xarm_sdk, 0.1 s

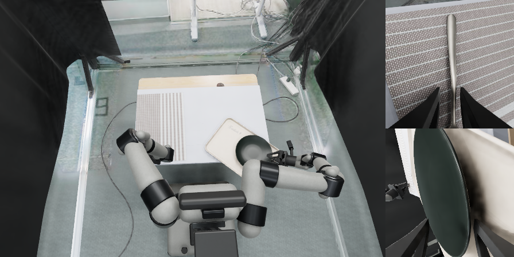R 235 -392 40, 35 80 -48, -19 -45 -88, 49. L 316 263 20, 40 40 -83, 91 -30 30, 22. Camera -37 54 1235, 37 -2 -93, -7 -100 0
right.set_servo_cartesian([235.1, -392.4, 40.1, -118.9, -0.4, -23.3])
right.set_gripper_position(461)
left.set_servo_cartesian([315.6, 262.6, 20.2, 160.3, -28.6, 81.6])
left.set_gripper_position(207)

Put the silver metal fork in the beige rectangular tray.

right.set_servo_cartesian([221.7, -423.4, 60.7, -119.7, -0.4, -23.6])
right.set_gripper_position(475)
left.set_servo_cartesian([319.2, 260.4, 16.9, 159.7, -28.2, 81.6])
left.set_gripper_position(0)
